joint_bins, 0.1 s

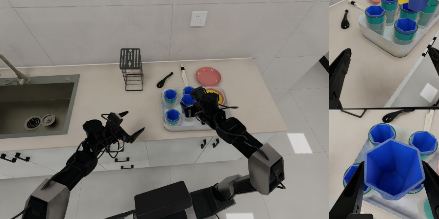R joints 18 87 -76 18 -7 3, 382 -245 224, 87 16 -47, 18 -98 0, 61. L joints -33 100 -72 -14 -26 9, 353 14 216, 46 -85 -24, -88 -48 0, 105. Camera -3 -3 869, 49 -16 -85, -28 -96 2

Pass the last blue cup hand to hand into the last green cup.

128 128 129 127 128 128 49 128 128 128 128 128 128 255
